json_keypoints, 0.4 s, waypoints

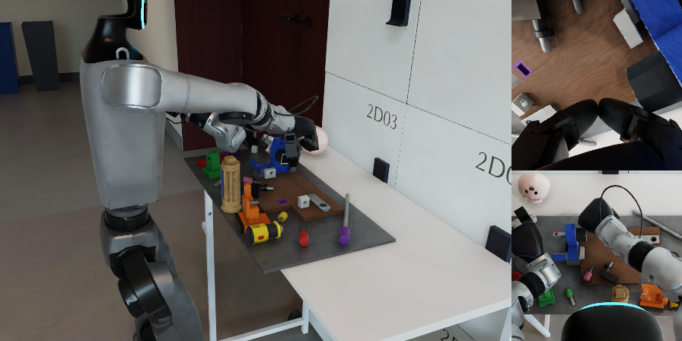R 389 25 66, 6 -24 -97, 57 81 -17, 0, tips -13 84 122, -12 91 121, -50 44 58. L 400 228 79, 68 27 -68, 64 23 73, 37, tips 11 60 124, 12 105 131, 46 41 54. Camera -90 -920 514, 34 85 -40, 93 -37 1
{"right": {"points": [382.6, 53.9, 182.1, 383.6, 16.7, 67.6, 395.0, 32.9, 64.2], "thumb": [-12.7, 83.6, 121.7], "index": [-12.2, 91.4, 120.7], "middle": [-50.2, 43.9, 58.5]}, "left": {"points": [317.7, 196.1, 160.4, 418.0, 234.6, 99.8, 381.4, 221.3, 57.8], "thumb": [10.8, 59.8, 124.4], "index": [12.2, 105.4, 130.6], "middle": [46.0, 40.5, 54.1]}}

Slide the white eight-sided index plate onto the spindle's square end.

{"right": {"points": [382.7, 53.9, 182.0, 383.6, 16.6, 67.5, 394.9, 32.8, 64.1], "thumb": [-12.7, 83.7, 121.6], "middle": [-50.2, 43.9, 58.4]}, "left": {"points": [320.8, 198.0, 156.8, 421.8, 238.1, 97.2, 382.1, 223.2, 52.1], "thumb": [10.6, 60.6, 124.3], "index": [12.1, 104.7, 130.5]}}
